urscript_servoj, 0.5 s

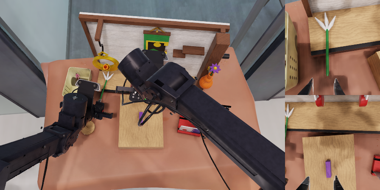R joints 42 114 107 -62 12 47, 373 -20 203, 36 7 -93, -10 -99 -11, 28. L joints -21 105 43 19 -4 -2, 408 156 54, 67 -19 -71, -28 -96 -1, 23. Camera 126 -3 813, 37 0 -93, -3 -100 -1
servoj([0.7388, 1.9815, 1.8731, -1.0838, 0.2102, 0.8167]) # right
rq_move(170) # right
servoj([-0.3623, 1.8347, 0.7576, 0.3381, -0.0778, -0.0427]) # left
rq_move(187) # left

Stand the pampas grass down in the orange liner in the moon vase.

servoj([0.7388, 1.9815, 1.8736, -1.0840, 0.2074, 0.8150]) # right
rq_move(167) # right
servoj([-0.3720, 1.9008, 0.7388, 0.4446, -0.0889, -0.0577]) # left
rq_move(188) # left
